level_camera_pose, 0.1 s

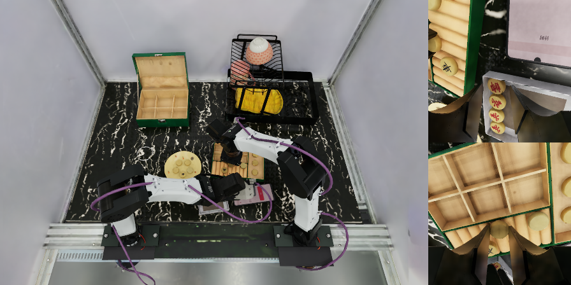R 57 909 441, 12 94 31, 94 0 -35, 25. L 18 924 341, 35 82 46, 12 44 -89, 35. Camera 950, -1 86 51, 100 1 0
R514727360512594531594500465025 L504731335535582546512544411035

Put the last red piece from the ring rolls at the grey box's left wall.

R514724360512594531594500465016
